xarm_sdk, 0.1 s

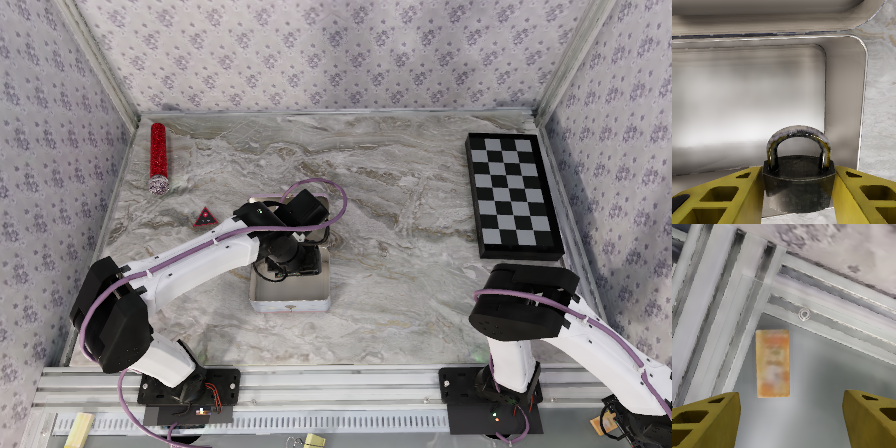R -82 -520 90, 10 -37 -92, -93 -36 5, 51. L 213 74 114, 17 -18 -97, 0 -98 18, 31. Camera -175 0 952, 51 1 -86, 0 -100 -1
right.set_servo_cartesian([-81.7, -519.8, 90.3, 177.2, -22.4, -67.6])
right.set_gripper_position(462)
left.set_servo_cartesian([212.6, 74.1, 114.0, 169.2, -9.4, 2.0])
left.set_gripper_position(287)

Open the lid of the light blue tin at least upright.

right.set_servo_cartesian([-76.0, -511.2, 77.4, 180.2, -20.5, -68.5])
right.set_gripper_position(464)
left.set_servo_cartesian([212.8, 73.7, 114.2, 169.2, -9.4, 2.0])
left.set_gripper_position(229)
